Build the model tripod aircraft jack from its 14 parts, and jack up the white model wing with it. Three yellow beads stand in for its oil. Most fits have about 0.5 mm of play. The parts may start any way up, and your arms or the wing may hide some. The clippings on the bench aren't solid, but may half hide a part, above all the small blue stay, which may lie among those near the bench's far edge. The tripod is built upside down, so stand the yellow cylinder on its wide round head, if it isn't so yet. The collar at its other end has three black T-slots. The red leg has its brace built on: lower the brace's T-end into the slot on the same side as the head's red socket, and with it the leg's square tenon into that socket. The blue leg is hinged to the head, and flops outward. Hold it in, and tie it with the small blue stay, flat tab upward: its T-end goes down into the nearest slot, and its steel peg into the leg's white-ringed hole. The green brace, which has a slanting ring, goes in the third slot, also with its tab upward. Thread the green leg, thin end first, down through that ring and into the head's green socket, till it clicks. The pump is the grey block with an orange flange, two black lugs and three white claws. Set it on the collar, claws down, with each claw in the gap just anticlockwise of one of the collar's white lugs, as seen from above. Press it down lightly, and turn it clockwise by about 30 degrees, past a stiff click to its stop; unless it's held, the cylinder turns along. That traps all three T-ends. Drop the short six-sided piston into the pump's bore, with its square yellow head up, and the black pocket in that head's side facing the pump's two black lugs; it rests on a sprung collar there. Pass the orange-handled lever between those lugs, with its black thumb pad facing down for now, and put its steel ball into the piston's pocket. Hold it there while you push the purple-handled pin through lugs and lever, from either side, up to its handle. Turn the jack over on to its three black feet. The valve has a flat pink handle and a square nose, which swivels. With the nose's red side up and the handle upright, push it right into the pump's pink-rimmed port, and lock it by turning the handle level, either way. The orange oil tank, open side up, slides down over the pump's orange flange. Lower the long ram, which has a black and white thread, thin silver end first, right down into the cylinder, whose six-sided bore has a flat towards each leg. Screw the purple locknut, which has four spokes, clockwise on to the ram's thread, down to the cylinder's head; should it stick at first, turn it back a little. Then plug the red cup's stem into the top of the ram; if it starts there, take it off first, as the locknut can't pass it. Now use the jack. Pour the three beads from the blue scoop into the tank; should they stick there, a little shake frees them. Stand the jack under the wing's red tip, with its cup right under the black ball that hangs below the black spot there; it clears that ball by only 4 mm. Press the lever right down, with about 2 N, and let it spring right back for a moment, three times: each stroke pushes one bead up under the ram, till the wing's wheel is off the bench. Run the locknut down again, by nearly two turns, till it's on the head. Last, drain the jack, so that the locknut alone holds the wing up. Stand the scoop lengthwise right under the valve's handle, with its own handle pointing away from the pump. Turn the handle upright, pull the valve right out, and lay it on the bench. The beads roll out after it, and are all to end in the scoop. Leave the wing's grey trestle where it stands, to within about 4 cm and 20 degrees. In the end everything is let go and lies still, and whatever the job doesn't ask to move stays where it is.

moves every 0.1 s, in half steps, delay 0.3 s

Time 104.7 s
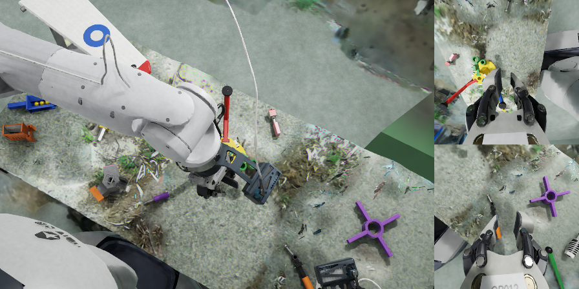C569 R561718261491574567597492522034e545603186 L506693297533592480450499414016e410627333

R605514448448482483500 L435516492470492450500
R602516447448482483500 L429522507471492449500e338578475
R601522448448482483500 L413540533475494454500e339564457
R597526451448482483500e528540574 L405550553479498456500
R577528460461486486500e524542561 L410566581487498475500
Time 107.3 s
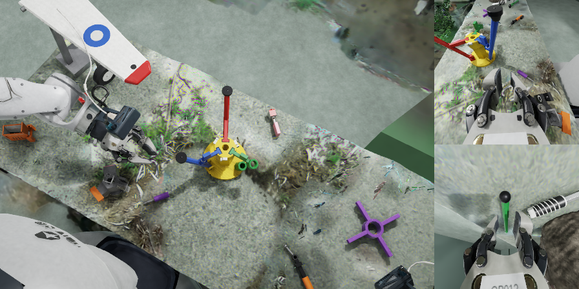C569 R607732234507599490585499553030e554612216 L467716322584533457454500411016e350654328

R500522497
R500514500500500500470
R500504500500500500470e500502510
R501500502500500500482e499498508
R500500500500500500486
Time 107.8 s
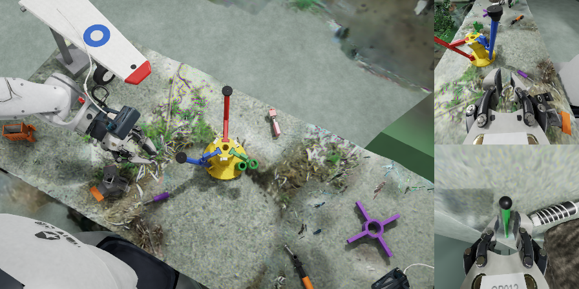C569 R607737234507599490585499553023e555615217 L467716322584533457454500411016e350654328

R499500498500500500486
R500500500500500500486
R500484500
R500470500
R501460502
R501460502
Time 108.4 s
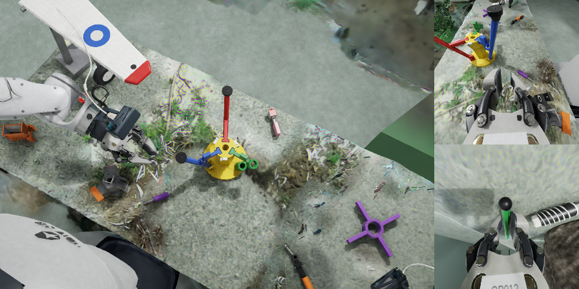C569 R607737234507599490585499553015e555615218 L467716322584533457454500411016e350654328

R501476502
R500492500
hold
hold
hold
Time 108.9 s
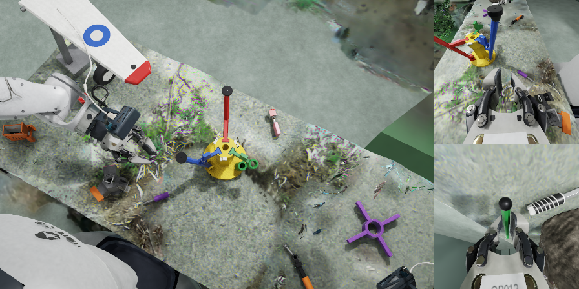C569 R607730234507599490585499553015e553610216 L467716322584533457454500411016e350654328

hold
R488476514507502503490
R475454530515506507490
R452432561532514514490
R435422578547520521490
R427420587552522522490
R422426587552522522490
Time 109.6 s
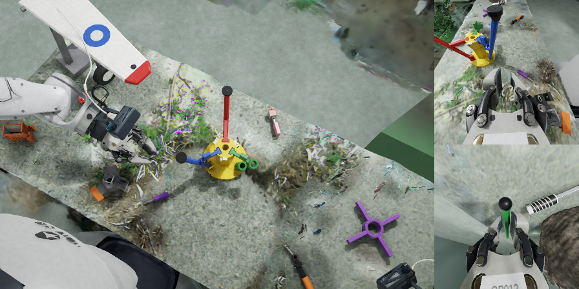C569 R603724238503600497587499550015e552606213 L467716322584533457454500411016e350654328

R419434590553522523490
R419438590553522523490
R417442591552522525490
R417444591551522523490
R414448590552522522490
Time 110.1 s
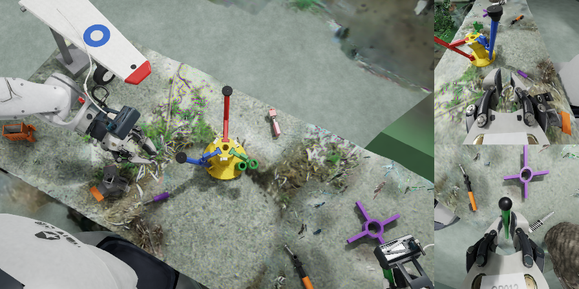C569 R584706260488590543595499530015e546597198 L467716322584533457454500411016e350654328

R412450590553522523490e500534441
R410456588552522525490e510552449
R410454591552522525490
R408460592553520526490
R407466590551520527490
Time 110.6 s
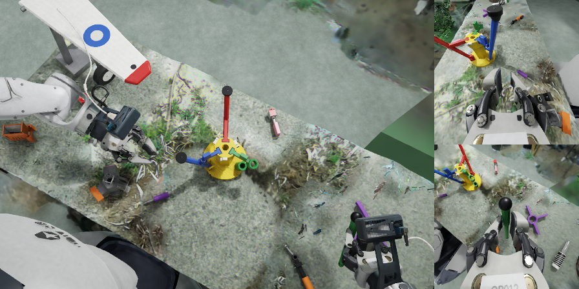C569 R564693283487558581599508511015e544602185 L467716322584533457454500411016e350654328

R407474590551522527490
R407480590551522527490
R422498573539514524490
R441510554526510519490
R475510527511506509490
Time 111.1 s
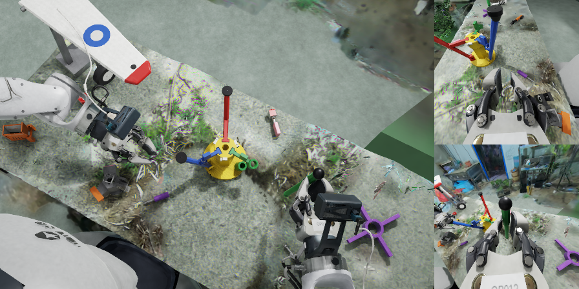C569 R543685307498513599597526498015e550628180 L467716322584533457454500411016e350654328

R491502509505502504490
R504498502
hold
hold
hold
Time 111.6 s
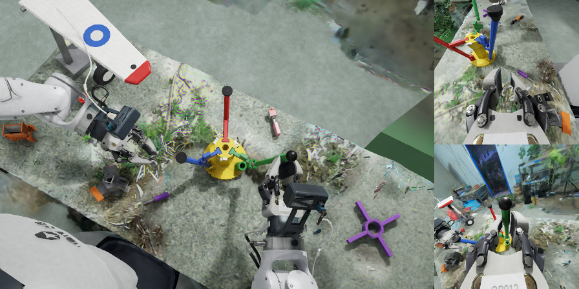C569 R533686316503498600593536498015e549657181 L467716322584533457454500411016e350654328

hold
R497502500
R496506501501502502490
R494510499
R496510498
R499506498
hold
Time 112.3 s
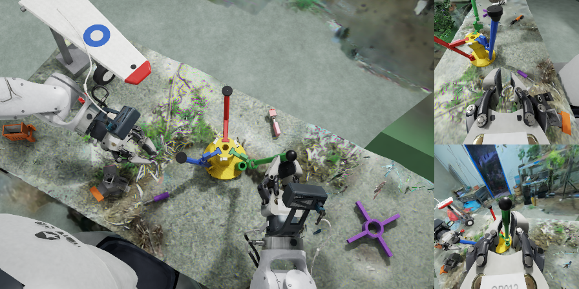C569 R533686316504497600593536497015e549658181 L467716322584533457454500411016e350654328

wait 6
R500502500
R500502500502502499490
R498506501
R497510502
R498510501
R500508503
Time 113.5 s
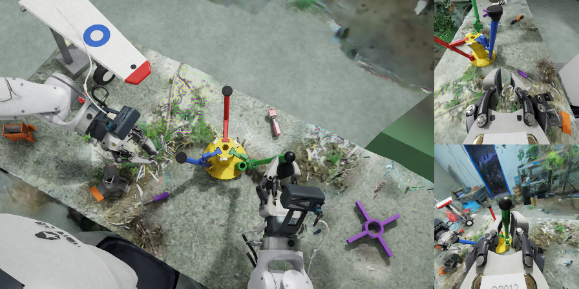C569 R532687316505496600593536497015e548660181 L467716322584533457454500411016e350654328

R498508504
R497510502
R497510502
R498506501
R498506504
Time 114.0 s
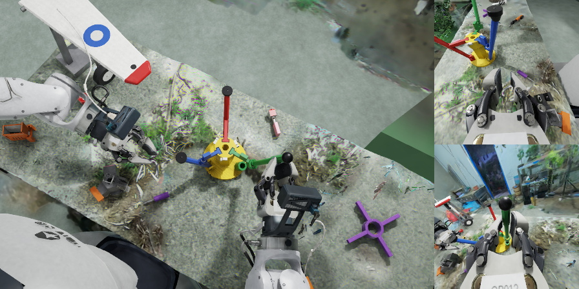C569 R532690316505497600593536496015e547662182 L467716322584533457454500411016e350654328

R498508504
R497510502
R498506501
R497506502
R498506504
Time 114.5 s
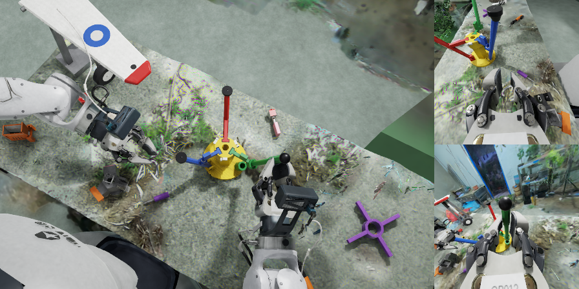C569 R531692317505497600593536496015e546665182 L467716322584533457454500411016e350654328

R498508504
R500506503
R497506502
R497506502
R497508502
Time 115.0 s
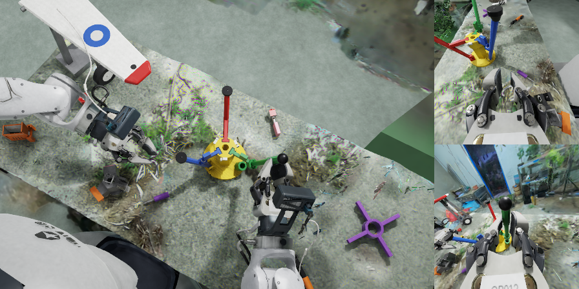C569 R530694317505497600593536496015e546667183 L467716322584533457454500411016e350654328

R498506504
R498506504
R497508502
R497510502
R497506502
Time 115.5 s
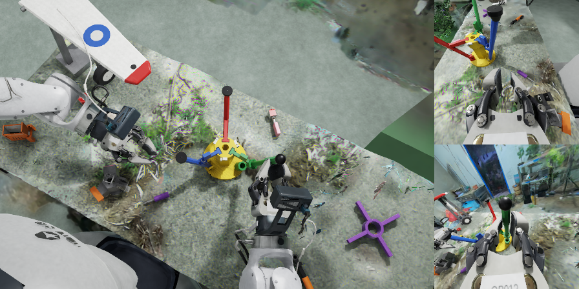C569 R529696317505497600593536496015e545668183 L467716322584533457454500411016e350654328

R498504504
R498506504
R497508502
R497506502
R497506502
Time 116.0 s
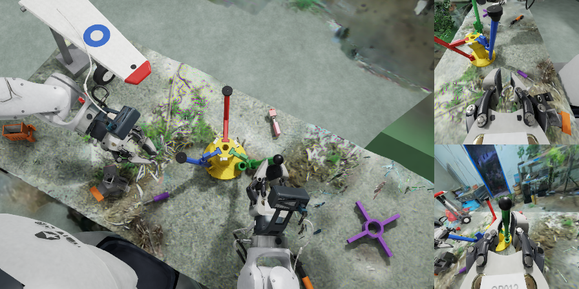C569 R529698318505497600593536496015e544670184 L467716322584533457454500411016e350654328

R498506504
R498508504
R497504502
R497506502
R497506502
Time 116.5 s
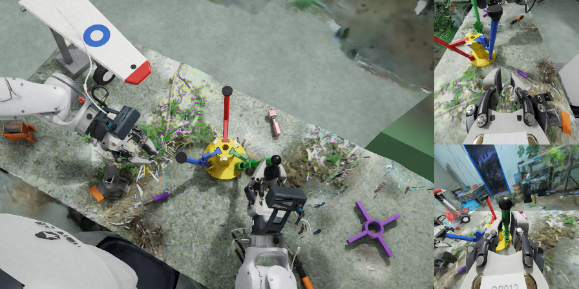C569 R528701318505497600593536496015e543672184 L467716322584533457454500411016e350654328

R498508504
R498504504
R497504502
R497506502
R498508504
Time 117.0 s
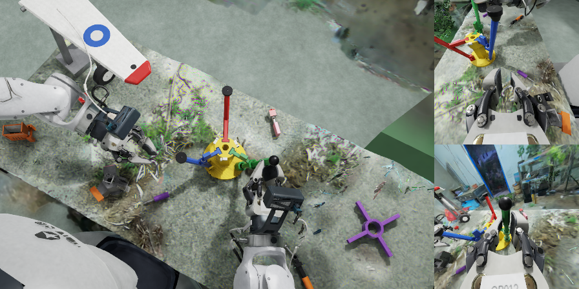C569 R527703319505497600593536496015e542674185 L467716322584533457454500411016e350654328

R498508504
R497508502
R497508502
R497506502
R498506504
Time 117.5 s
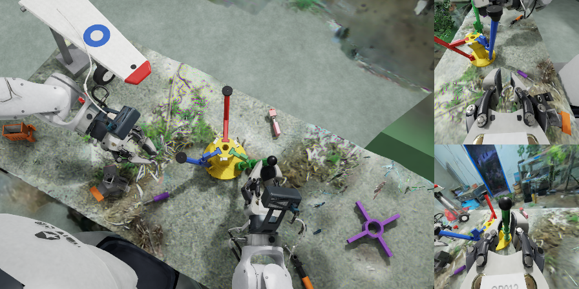C569 R526705319505497600593536496015e542676186 L467716322584533457454500411016e350654328

R497508502
R497508502
R497508502e490512500
R497508502
R498508501
